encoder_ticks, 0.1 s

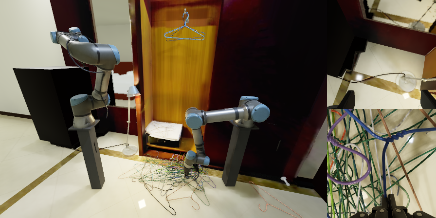R joints -191 12 93 -201 262 -193, -16 -199 104, 15 4 -99, -99 -4 -15, 4. L joints -45 -55 -109 -85 71 41, 380 710 1082, 49 0 -87, 1 -100 0, 88. Camera -946 46 1149, 93 -3 -35, -3 -100 1
-120,2190,3109,-241,5023,-152,4,1539,1424,805,1083,2860,2515,88

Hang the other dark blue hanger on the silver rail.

-118,2120,3188,-253,5022,-150,0,1539,1424,805,1083,2860,2515,88
